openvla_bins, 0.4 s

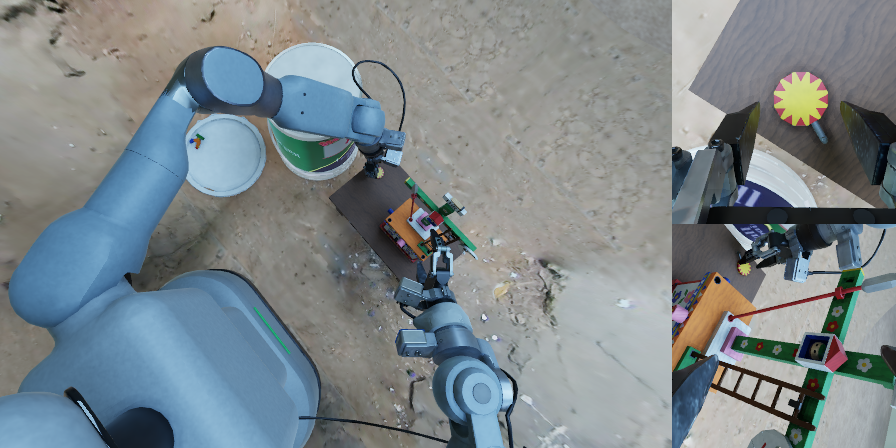R 188 47 731, -1 -69 73, 10 -72 -68, 100. L 128 -169 1071, 21 22 95, -26 95 -16, 52. Camera 1205, 0 -14 -99

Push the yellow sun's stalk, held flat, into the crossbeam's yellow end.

128 128 128 128 128 128 255 130 130 135 127 128 128 129
